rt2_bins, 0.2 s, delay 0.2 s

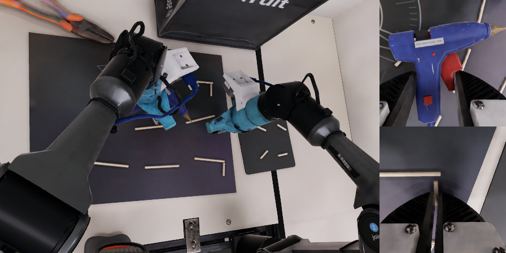R 288 -234 18, -2 0 -100, 23 -97 0, 3. L 334 -44 58, -1 -37 -93, -89 -42 18, 45. Camera 153 195 720, 17 -44 -88, -9 -90 43

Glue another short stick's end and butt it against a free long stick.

0 131 129 128 128 128 128 255 128 128 128 128 128 128 255
